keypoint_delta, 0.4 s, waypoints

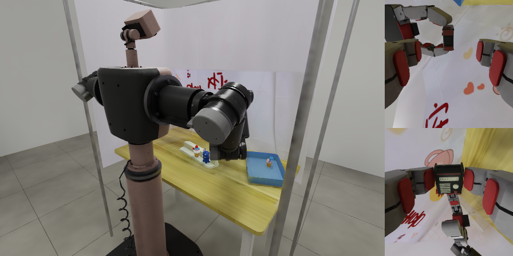R 181 367 1144, -15 53 84, -46 71 -53, 49. L 111 356 1184, 95 1 -33, 25 61 75, 106. Camera 572, 0 34 94, 100 0 0

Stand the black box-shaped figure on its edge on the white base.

R500499500499503497503497502 L503498490490478477517524538
